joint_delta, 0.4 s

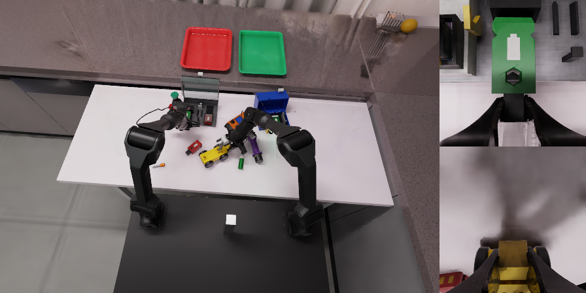R joints 29 127 -85 32 59 71, 309 1 32, -24 41 -88, -86 -51 0, 22. L joints -13 110 -61 11 19 -20, 413 213 43, 44 -1 -90, -4 -100 -1, 16. Camera -179 37 995, 46 0 -89, 5 -100 2

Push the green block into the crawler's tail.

R500500500500500500478 L508337597381568696484
